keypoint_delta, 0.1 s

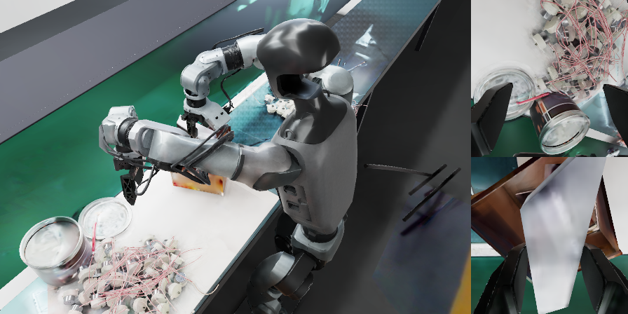R -94 665 696, 0 100 2, -62 1 -79, 41. L -226 657 495, 4 92 -39, 7 -39 -92, 81. Camera 833, 0 74 67, 100 0 0

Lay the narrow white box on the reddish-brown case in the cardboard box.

R501519499475499468526499532 L500500500500498496500502504
